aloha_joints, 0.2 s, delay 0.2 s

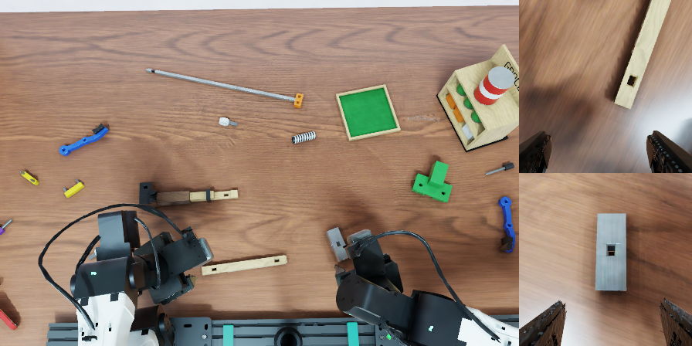R joints 70 40 14 -34 26 41, 132 -116 59, 56 24 -79, 37 -93 -2, 58. L joints 8 45 23 -58 24 70, 133 204 71, 23 -36 -90, -89 -46 -4, 57. Camera 22 31 905, 33 3 -94, 0 -100 -4
[0.134, 0.789, 0.404, -1.010, 0.414, 1.213, 0.61, 1.225, 0.705, 0.237, -0.594, 0.453, 0.711, 0.61]

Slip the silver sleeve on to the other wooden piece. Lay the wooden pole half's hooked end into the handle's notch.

[0.104, 1.051, 0.375, -0.906, 0.539, 1.558, 0.61, 1.217, 0.814, 0.205, -0.441, 0.500, 0.724, 0.61]
